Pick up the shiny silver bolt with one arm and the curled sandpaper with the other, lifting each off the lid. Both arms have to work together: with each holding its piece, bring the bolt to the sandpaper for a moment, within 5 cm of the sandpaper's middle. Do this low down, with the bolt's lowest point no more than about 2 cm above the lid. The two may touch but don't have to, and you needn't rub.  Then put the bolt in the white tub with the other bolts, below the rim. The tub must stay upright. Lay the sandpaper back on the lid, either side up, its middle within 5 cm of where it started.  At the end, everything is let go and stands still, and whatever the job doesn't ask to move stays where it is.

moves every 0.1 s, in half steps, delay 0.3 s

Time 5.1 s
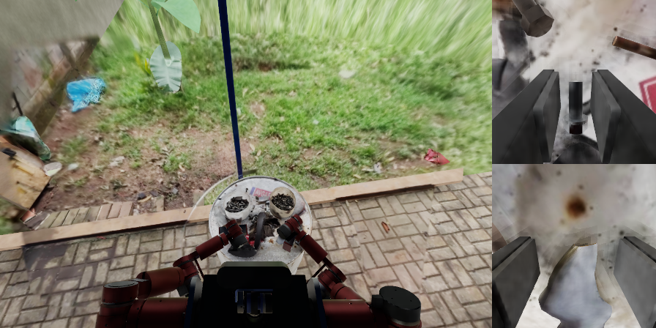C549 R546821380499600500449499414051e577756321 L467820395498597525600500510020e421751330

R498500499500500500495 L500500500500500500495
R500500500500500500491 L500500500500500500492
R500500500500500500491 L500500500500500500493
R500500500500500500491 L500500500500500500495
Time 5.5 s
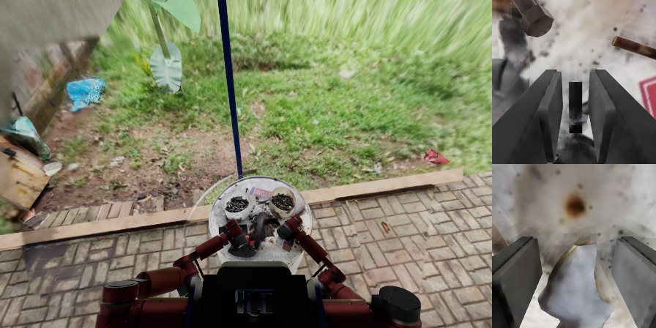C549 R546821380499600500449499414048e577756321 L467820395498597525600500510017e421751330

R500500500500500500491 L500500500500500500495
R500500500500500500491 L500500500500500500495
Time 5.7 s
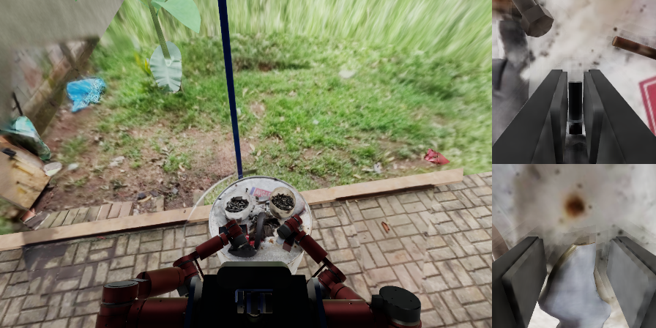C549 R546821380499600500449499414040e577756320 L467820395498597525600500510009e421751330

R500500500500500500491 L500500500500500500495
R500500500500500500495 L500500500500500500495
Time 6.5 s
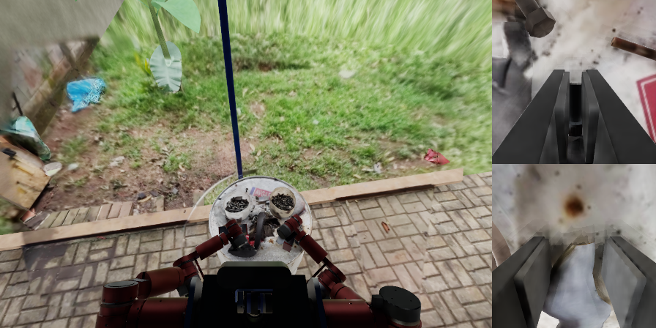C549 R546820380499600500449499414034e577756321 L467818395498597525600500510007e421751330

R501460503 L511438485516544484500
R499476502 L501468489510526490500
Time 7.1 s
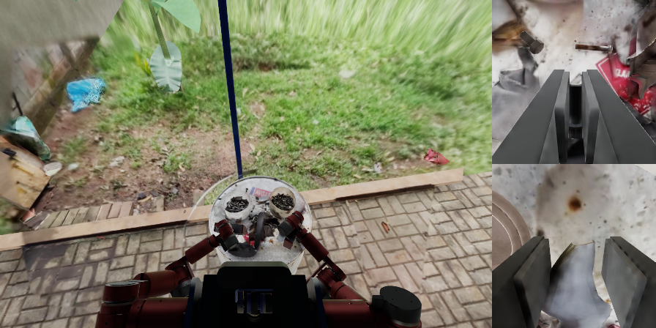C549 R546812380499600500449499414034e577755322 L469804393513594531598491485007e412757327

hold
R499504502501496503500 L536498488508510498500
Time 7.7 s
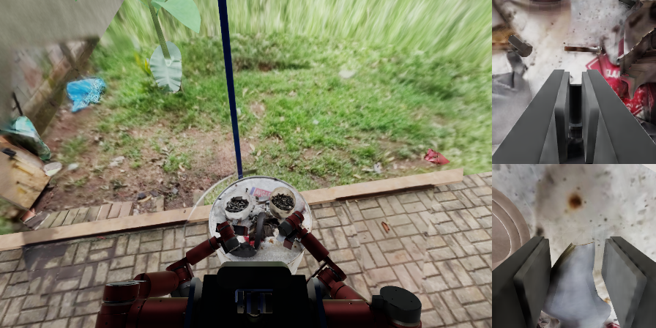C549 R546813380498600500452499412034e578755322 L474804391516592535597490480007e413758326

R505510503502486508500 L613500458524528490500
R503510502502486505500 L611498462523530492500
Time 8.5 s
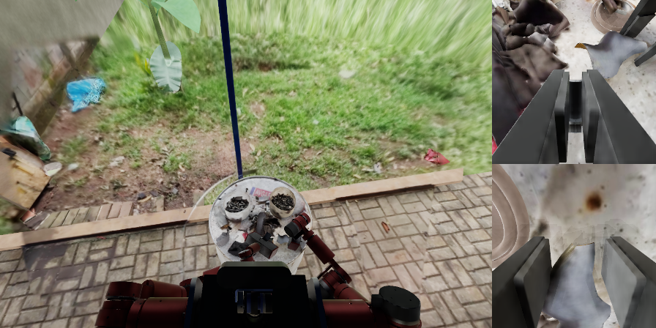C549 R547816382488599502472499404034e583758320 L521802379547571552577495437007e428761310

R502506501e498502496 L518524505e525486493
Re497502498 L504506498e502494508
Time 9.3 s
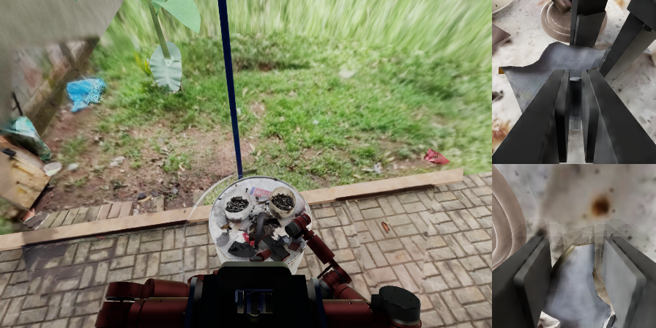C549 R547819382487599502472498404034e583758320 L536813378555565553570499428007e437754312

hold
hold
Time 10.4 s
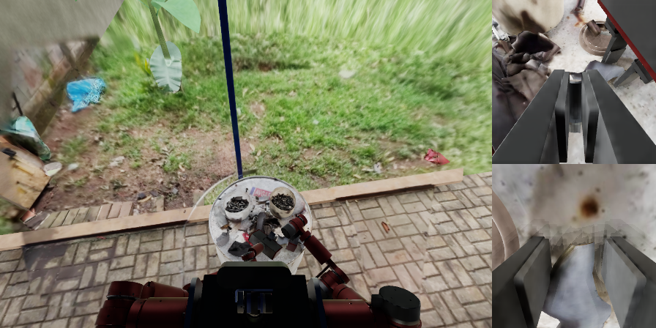C549 R547819381493600501462499407034e580758320 L520794380547567557577500436007e431762306

R497500498498508495500 L385482552496488502500
R497502498499506497500 L385482552496488502500e463508513
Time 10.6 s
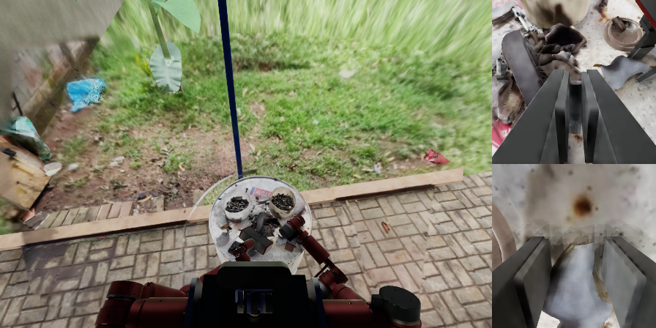C549 R546820381497600501457499410034e578757320 L508793385544569557580499440007e426765305

R497504498 L385482552496488502500e464506514
R498506499 L391482558496486502500
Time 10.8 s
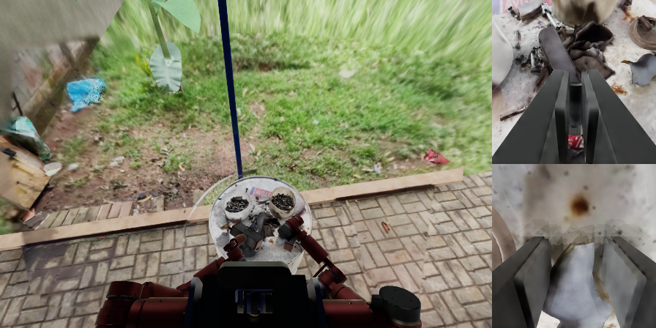C549 R546820380498600500454499411034e578756320 L499791389541570558582499442007e422766306

R500504500 L394480566498486503500
R500504500 L424484590498488503500
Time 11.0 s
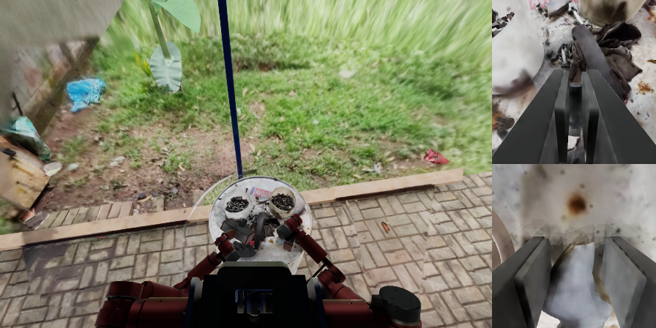C549 R546820380499600500452500412034e577756320 L483789396537572559585499447007e417767308

L453488611499490502500
L494490612
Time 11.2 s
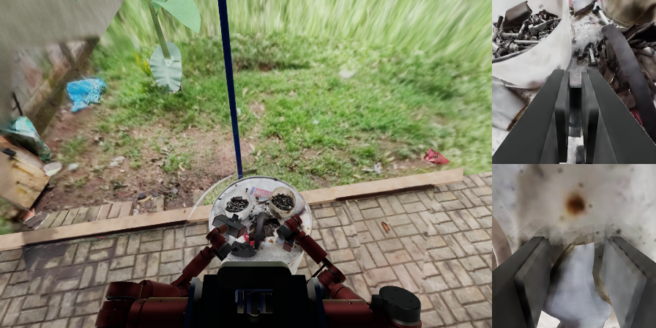C549 R546821380499600500452500412034e577756320 L472787402534573559587499451007e414766311

L523496605
L530496581
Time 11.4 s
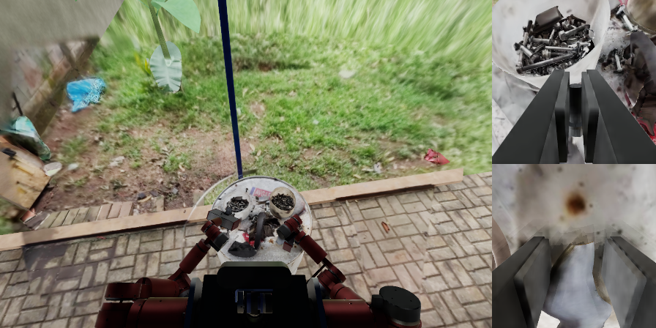C549 R546821380499600500452500412034e577756320 L465787412531574560589500455007e412763318

L525496558
L514496528
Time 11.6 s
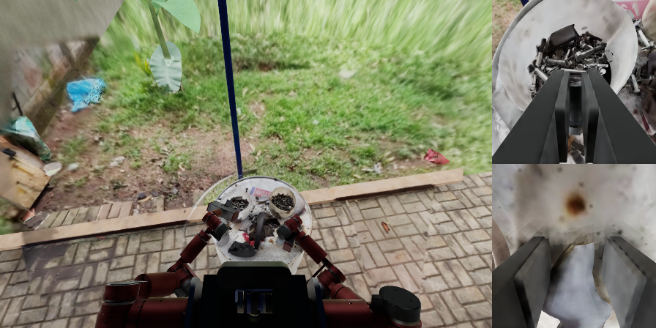C549 R546821380499600500452500412034e577756320 L466786423530574560590500456007e413757326

L503496506
hold
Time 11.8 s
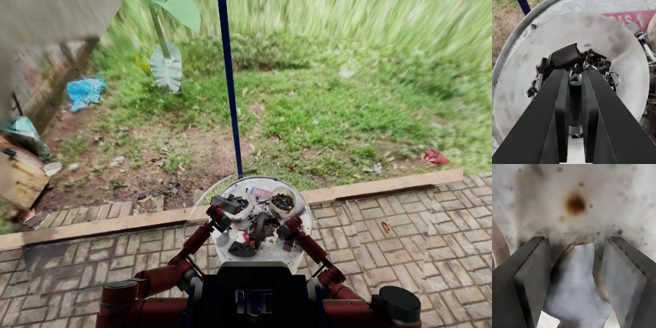C549 R546821380499600500452500412034e577756320 L469786431530574560590500456007e415751331

hold
R500500500500500500519 L502514505
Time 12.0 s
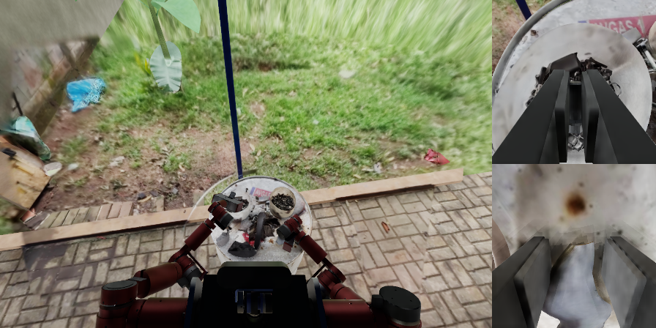C549 R546821380499600500452500412034e577756320 L470786433530574561590500456007e416749333

R500500500500500500519 L504530509
R500500500500500500508 L502536508
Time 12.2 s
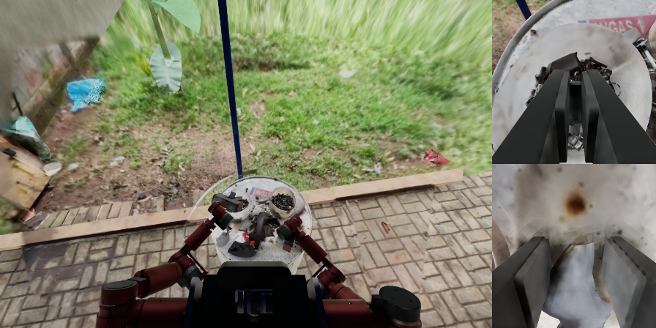C549 R546821380499600500452500412034e577756320 L470786433530574560590500456007e416749333

L502534508
R500480500 L504534509497500501500
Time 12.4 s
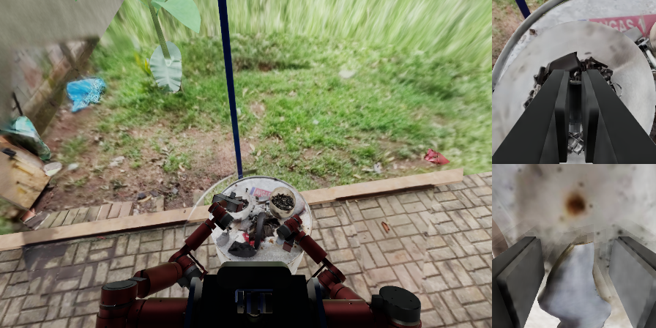C549 R546821380499600500452500412044e577756320 L470787434530574561590500456007e416748333

R501460498 L504534509
R507438488507500504500 L504530509
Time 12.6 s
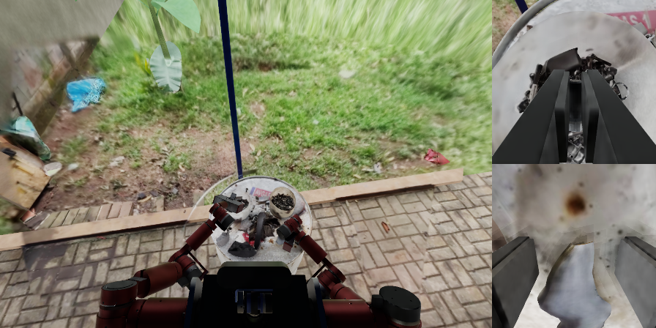C549 R546821380499600500452500412053e577756320 L471792435530574561590500456007e416748334

R511424476512500507500 L504530509
R517428461516500509500 L503524506
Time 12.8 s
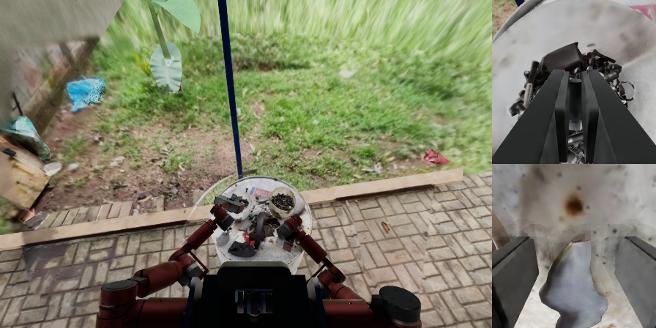C549 R546818380500600500452500412053e577756320 L471796436530574560590500456007e417747335

R522432453520500509500 L502516505
R514464471510500506500 L501508503
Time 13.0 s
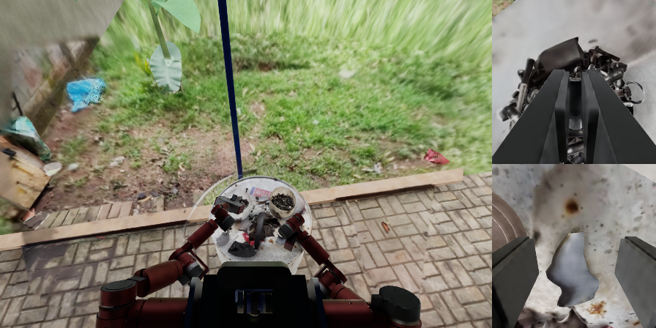C549 R547810378498600503452502412053e578758318 L472799437530574560590500456007e417745336

R505494491
Re493502496
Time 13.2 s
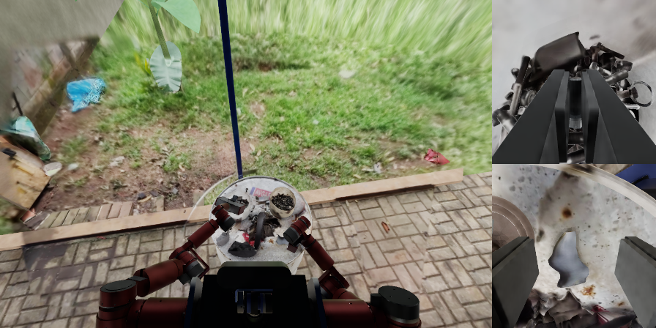C549 R549802374495599510452506412053e580761314 L472801438530575560590500456007e418744336

Re492502493
hold
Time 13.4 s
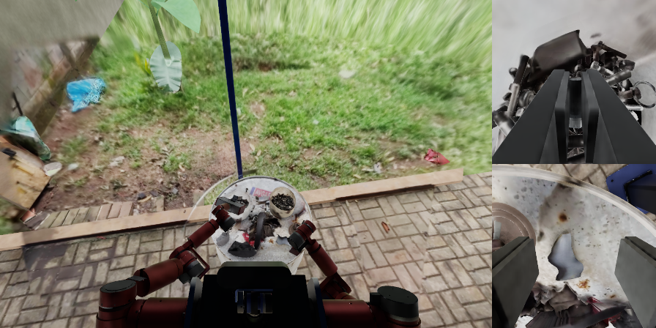C549 R550800371493599512452508413053e581763311 L472802438529575560590500456007e418744337

hold
hold
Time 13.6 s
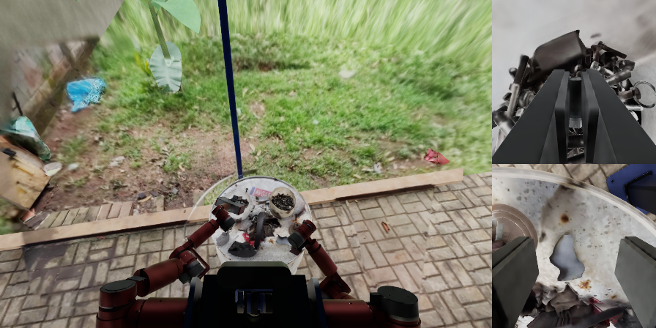C549 R550800372494599512452508413053e581763311 L472802438529575560590500456007e418744337

L500500500500500500522
L500500500500500500522
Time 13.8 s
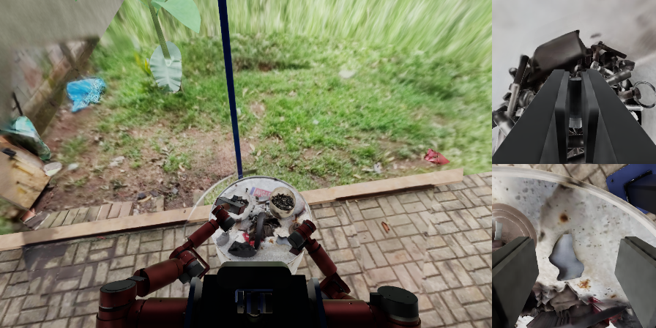C549 R550800372493599512452508413053e580763311 L472802438529575560590500456007e418744337

L500500500500500500510
hold
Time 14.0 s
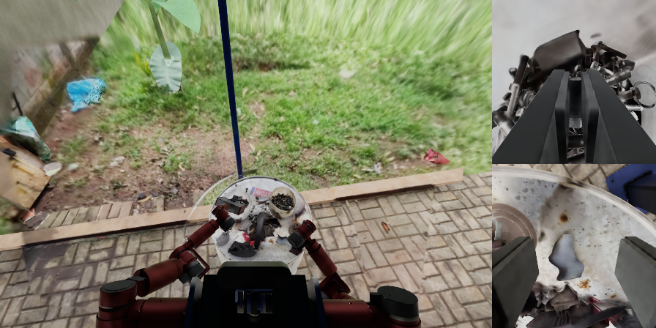C549 R550800372493599512452508413053e580763311 L472802438529575560590500456013e418744337

hold
hold
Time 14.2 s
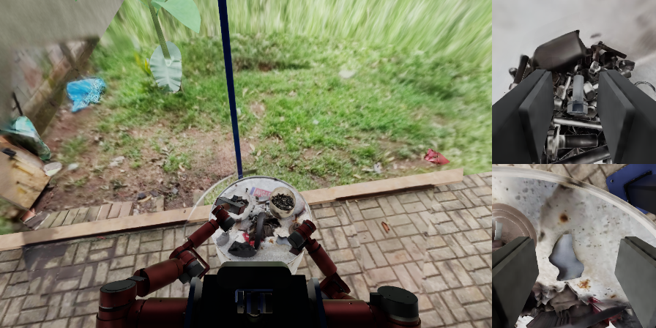C549 R550800372493599512452508413053e580763311 L472802438529575560590500456029e418744337

L498484496
L496468491
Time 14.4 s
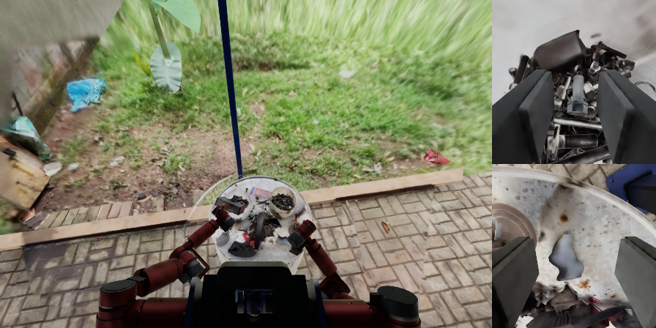C549 R550800372493599512452508413053e580763311 L472802438529575560590500456029e418744336

L491450483
L488438477
L482442462
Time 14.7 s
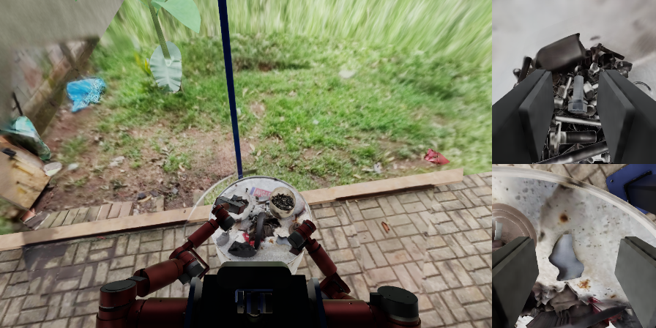C549 R550800372493599512452508413053e580763311 L472799437529575560590500456029e418745336

L477448450
L472462440
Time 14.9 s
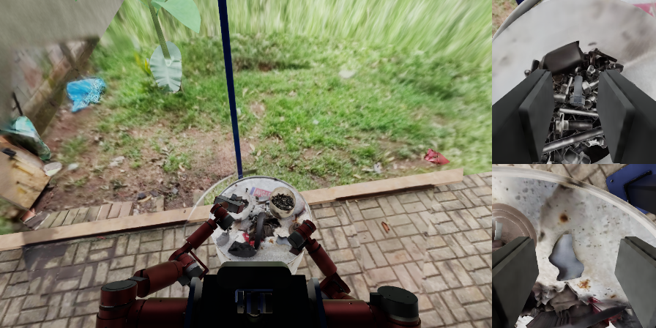C549 R550800372493599512452508413053e580763311 L471795436529575560590500456029e417746335

L468474434
L481490460
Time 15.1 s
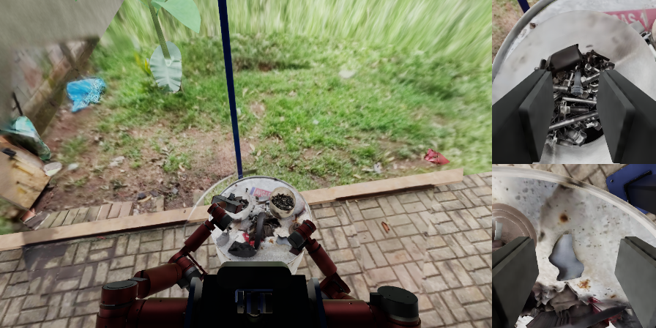C549 R550800372493599512452508413053e580763311 L468787431529575560590500456029e415751331

L496500491
hold
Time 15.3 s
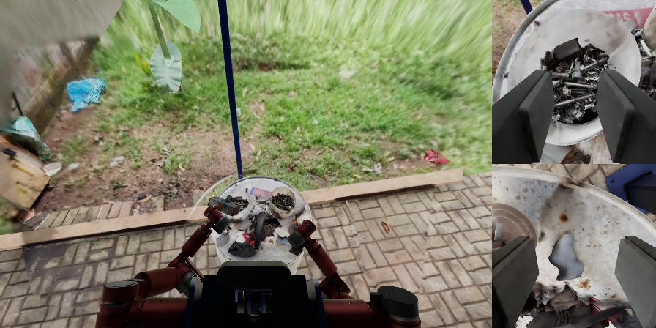C549 R550800372493599512452508413053e580763311 L465783424529575560590500456029e413755328

hold
hold
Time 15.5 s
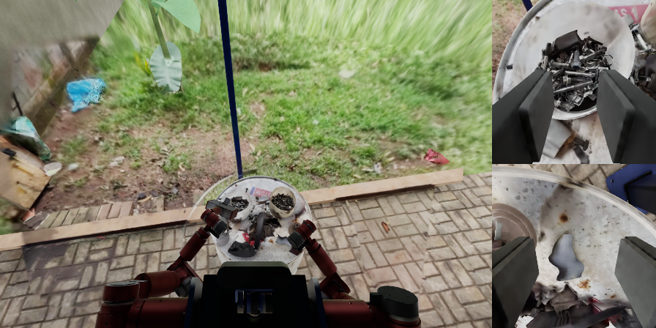C549 R550800372493599512452508413053e580763311 L464782421529575560590499456029e412758325

hold
hold
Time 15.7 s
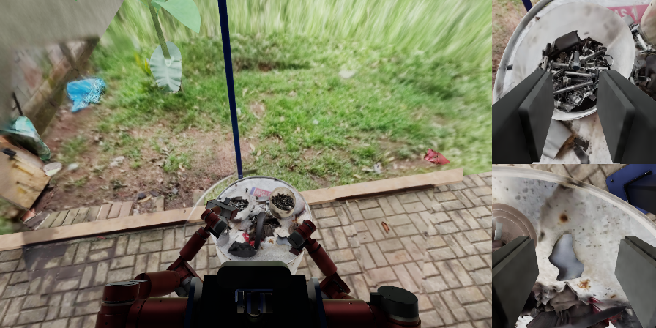C549 R550800372493599512452508413053e580763311 L464782421530575560590499456029e412758325

hold
hold
